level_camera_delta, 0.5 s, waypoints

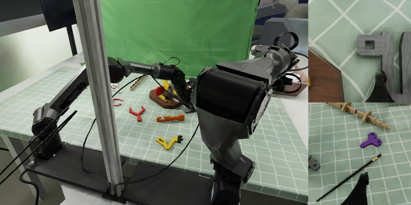R 352 304 591, 29 66 69, 92 0 -39, 74. L 178 518 772, 44 86 24, 47 1 -88, 32. Camera 531, 0 54 84, 100 0 0

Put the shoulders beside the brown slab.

R500500500500500500500 L504489503501500497468
